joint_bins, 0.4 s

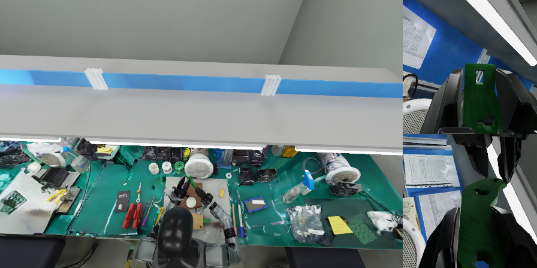R joints -20 -27 8 -12 -61 -33 -19, 286 -38 239, 52 73 45, -31 -33 89, 27. L joints -26 12 -24 -34 -36 0 12, 308 19 304, 78 -35 52, -58 -72 38, 29. Camera -48 -66 1090, 64 3 -76, 7 -100 2

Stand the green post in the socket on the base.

128 129 128 129 127 128 126 0 128 127 128 129 130 127 127 134
